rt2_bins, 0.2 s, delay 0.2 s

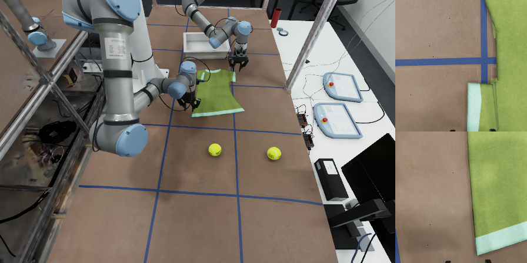R 319 -311 66, 0 1 -100, 99 -13 -1, 42. L 628 80 69, 1 0 -100, -100 1 -1, 42. Camera 409 -1133 994, -3 58 -82, 100 5 1

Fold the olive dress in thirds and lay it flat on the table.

0 132 131 117 129 129 131 173 128 127 117 127 128 126 174
